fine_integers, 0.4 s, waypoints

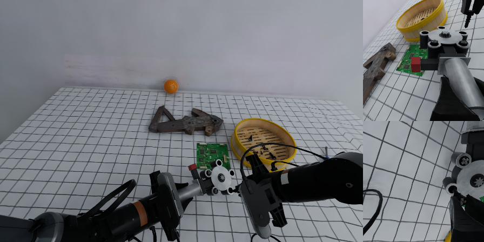R 211 -136 111, 33 34 -88, 85 31 44, 11. L 209 4 91, 55 -73 -41, -82 -36 -45, 29. Camera 23 30 512, 74 -2 -68, 1 -100 4
21140,-13640,11069,16422,24621,7339,1119,20936,434,9106,18469,-16264,15642,2887

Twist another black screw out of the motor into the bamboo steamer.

22476,-15018,13185,18459,23369,7073,0,20936,434,9106,18469,-16264,15642,0
